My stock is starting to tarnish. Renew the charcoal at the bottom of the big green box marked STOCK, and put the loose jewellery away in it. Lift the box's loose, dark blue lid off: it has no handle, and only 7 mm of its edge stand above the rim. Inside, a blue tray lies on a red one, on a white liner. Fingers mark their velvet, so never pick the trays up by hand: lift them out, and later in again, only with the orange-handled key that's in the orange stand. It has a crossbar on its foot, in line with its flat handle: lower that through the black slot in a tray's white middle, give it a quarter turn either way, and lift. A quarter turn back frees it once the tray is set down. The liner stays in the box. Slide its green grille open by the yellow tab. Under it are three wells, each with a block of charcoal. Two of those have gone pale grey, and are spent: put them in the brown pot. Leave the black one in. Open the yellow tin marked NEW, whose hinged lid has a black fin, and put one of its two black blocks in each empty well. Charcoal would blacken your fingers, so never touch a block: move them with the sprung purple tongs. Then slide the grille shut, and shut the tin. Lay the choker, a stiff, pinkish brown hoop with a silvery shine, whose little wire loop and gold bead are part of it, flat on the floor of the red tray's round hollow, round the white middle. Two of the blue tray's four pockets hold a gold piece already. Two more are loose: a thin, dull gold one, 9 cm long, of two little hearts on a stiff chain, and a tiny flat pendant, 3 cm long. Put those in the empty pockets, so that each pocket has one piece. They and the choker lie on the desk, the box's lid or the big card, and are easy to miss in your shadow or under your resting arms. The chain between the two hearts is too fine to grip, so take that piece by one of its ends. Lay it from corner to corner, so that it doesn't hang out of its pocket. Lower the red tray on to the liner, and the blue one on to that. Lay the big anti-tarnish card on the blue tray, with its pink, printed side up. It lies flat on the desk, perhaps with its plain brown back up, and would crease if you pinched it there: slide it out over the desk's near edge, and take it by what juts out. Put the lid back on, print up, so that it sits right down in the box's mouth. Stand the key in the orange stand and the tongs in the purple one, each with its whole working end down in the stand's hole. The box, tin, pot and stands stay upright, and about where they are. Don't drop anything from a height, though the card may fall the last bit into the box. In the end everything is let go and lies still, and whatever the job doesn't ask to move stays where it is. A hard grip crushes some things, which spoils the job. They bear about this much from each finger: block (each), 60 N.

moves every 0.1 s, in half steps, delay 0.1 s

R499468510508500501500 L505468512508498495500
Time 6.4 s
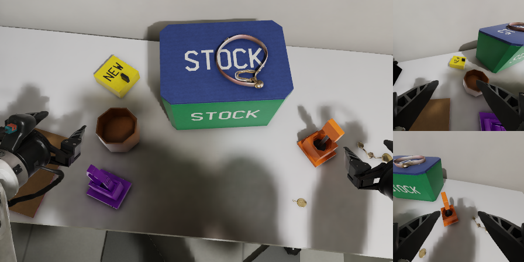C567 R584665312484559579598501519083e563655196 L434664324527558577593504465082e436653204

R495438522518500503500 L507438522515498491500
R487418541524494500500 L520418535517504491500
R479412553522488499500 L533416544516508493500
R472438558505468490485 L545442545501528508483
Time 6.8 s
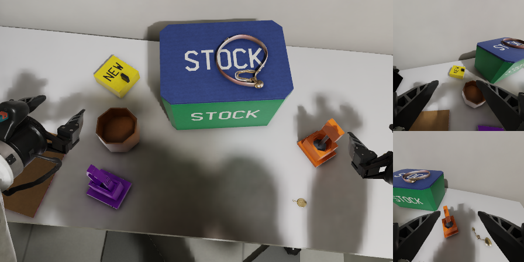C567 R582654317481550585598499522083e566655201 L437652330530549581593502464082e434654210

R466468554489452479485 L555472538485544523483
R468488556482450473480 L553492541480548529477
R464492561482450475487 L557500540478548528485
R462496561480448475482 L555502542476546528479e474466654
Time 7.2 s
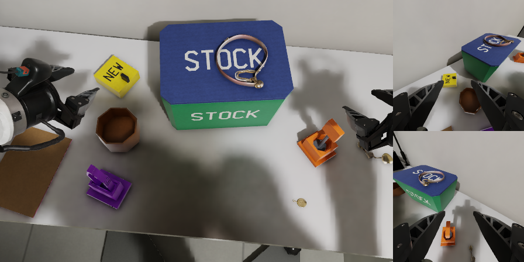C567 R574647330461561568581489557058e592647221 L451646339547564561572511432053e412646235

R464494563482448473487 L559496544476546528485e470440650
R466494562482450473482 L561492546480548527478
R466492562480450475487 L551498545480546529485
R468490562482450473482e513398633 L553500543478546530479
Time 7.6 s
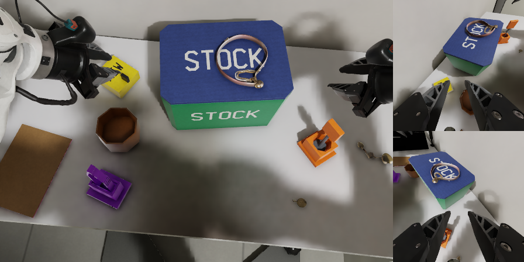C567 R566647340452576544555487582037e606631242 L463646346549580535545511412029e406633261

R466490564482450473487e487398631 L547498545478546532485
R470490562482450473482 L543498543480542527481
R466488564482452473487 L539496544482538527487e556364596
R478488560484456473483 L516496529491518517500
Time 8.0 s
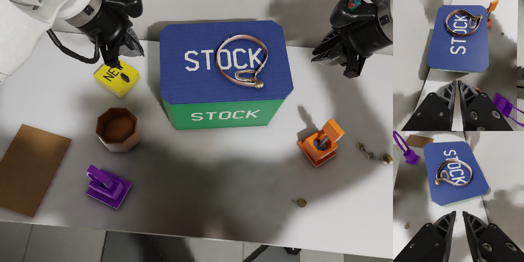C567 R557647354456589511512494599011e600607271 L477646354537593502506500400000e409607285

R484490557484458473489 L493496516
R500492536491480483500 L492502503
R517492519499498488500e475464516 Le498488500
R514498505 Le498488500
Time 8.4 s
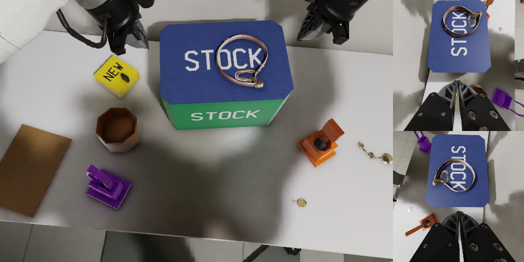C567 R554645361466594498494500600000e588589285 L476645356534594502506500400000e412599289

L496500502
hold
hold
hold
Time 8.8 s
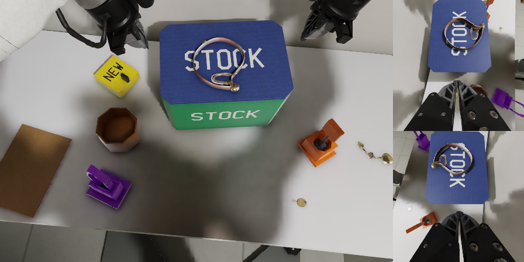C567 R555645361466594498494500600000e588588285 L476645356534594502506500400000e412598289

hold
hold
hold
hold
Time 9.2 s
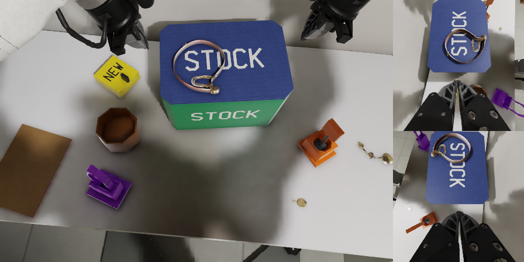C567 R555645361466594498493500600000e588588285 L476645356534594502506500400000e412598289

hold
R496520494501500490500 L508520497499500512500
R491540491503500478500 L514538495497500522500
R487552485500500472500 L521548491498502526500
R485558485500500470500 L518548493498500528500e538474526
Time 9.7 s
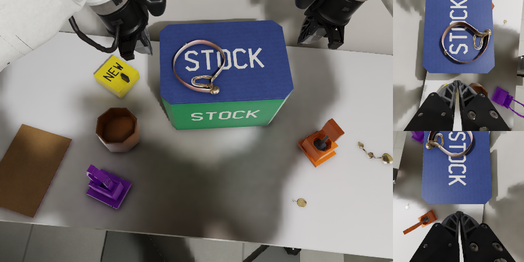C567 R554650360476597499495499600000e588588285 L477651356524597502506500400000e415597292

R487548489499498482500e490492505 L514540493497500516500e525476516
R493536492e496492502 L504528502
R508516499 L498516502
R504504498 L502508496
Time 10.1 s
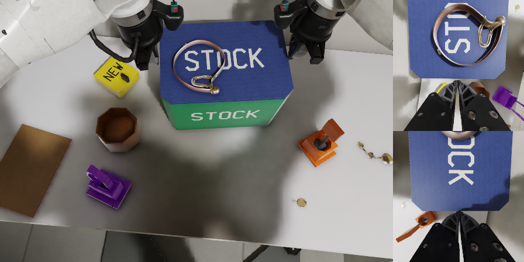C567 R552658359486599499494500600000e586588286 L479658355514599501507500400000e420595294

R500500498 L502502498
hold
L504502498
L502502498
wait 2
R496500500 L506500500
R490500501 L512500499
R486500499 L514500501
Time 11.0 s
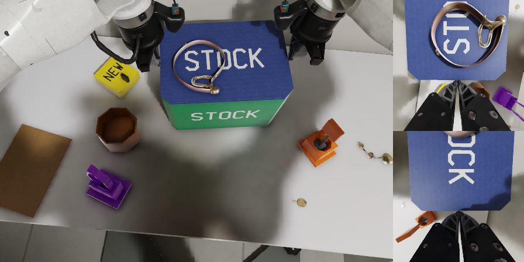C567 R551659358486599499494500600000e586588286 L480658355514599501506500400000e420595295

R484500499 L512500501e508476505
R484500499e494484502 L512500501e508470505
R484500499e494480502 L510496503
R486498499 L512496501
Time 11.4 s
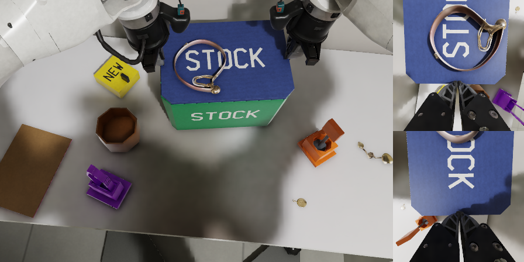C567 R550659358487599499495500600000e586587286 L482659355514599500507499400000e421592295

R486498499 L510496499
R486500497 L510496499
R486500497 L510496499
R486498497 L510496499
R486498497 L510496499
R486500497 L510496499
R486500497 L510496499
R486484497 L510482499
R486470497 L510468499
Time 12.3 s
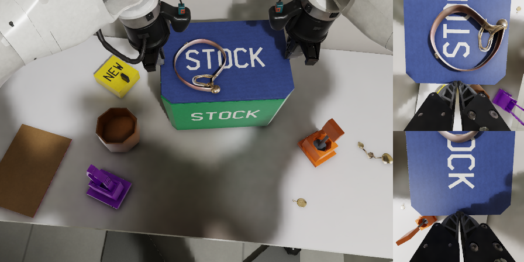C567 R550659358488599499495500600000e585585286 L482658355513599500508499400000e422591296

R485464487 L509462487
R482466475 L508464475e485460491
R480480445 L506478443e467464480
R477490421500496504500e557472460 L501488424
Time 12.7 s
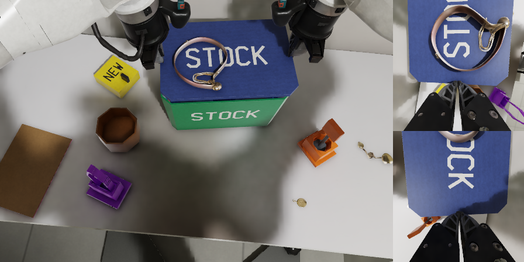C567 R550653355488599499496500600000e589582284 L482653352514599500508499400000e419587294

R476496411500494504500e555474456 L502498408500506500500
R480496411 L506496407500506500500
R480498409 L506494409
R476496407 L500492412
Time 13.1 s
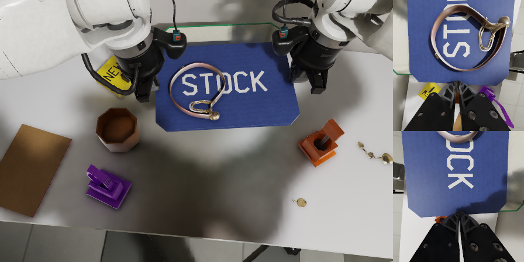C567 R549653338487599500496499600000e600579275 L481653334513599500509499400000e410582287

R474496408498494502500 L500492412
R474496408498494502500 L500494412
R476498407500494504500 L500494412502506498500
R476500407498494504500 L502498412502506498500
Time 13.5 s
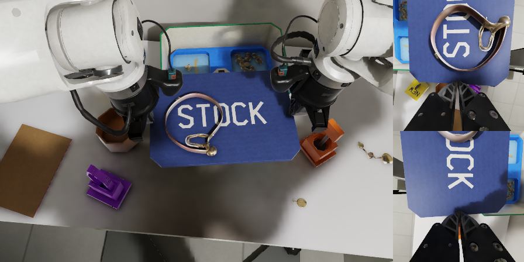C567 R547653321488599500496499600000e608579266 L479653317513599501508500400000e405569280

R476518415 L503518420e488478475
R477536423 L503536428
R482562443 L509558451
R484578465496496502500 L510574471
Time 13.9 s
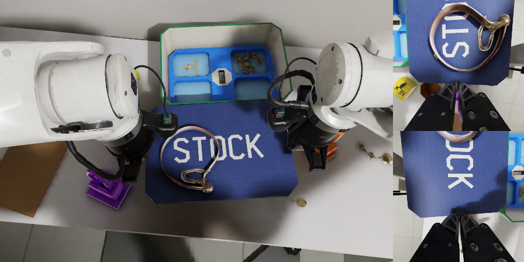C567 R545659307487599501496499600000e614582260 L477659302511599502507501400000e402566276

R487586479 L513578487e520514529
R487586485498494502500 L514580493e528508534
R485586487498494504500 L512578501
R485586487496496502500 L512580499
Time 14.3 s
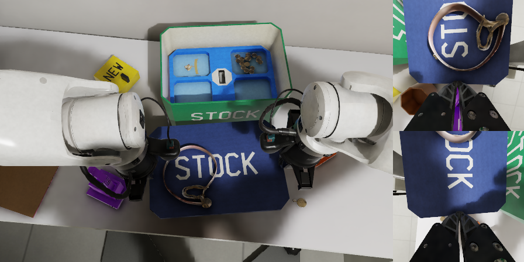C567 R545676305487599501496498600000e613589261 L477676300511599501506500400000e405571281

R487580489496496502500 L512572501
R485572489496496504500 L512566501
R485556491 L512550503e528514524
R485542491 L512538501e525504520
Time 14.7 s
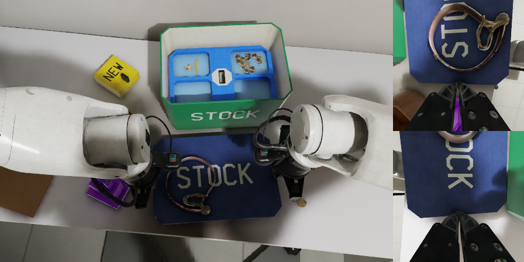C567 R545693304487599500496500600000e611596263 L477693299512599500506499400000e410579287

R486526495 L512522505
R486518493 L512514501
R486508495 L512504503
R486502495 L512498503
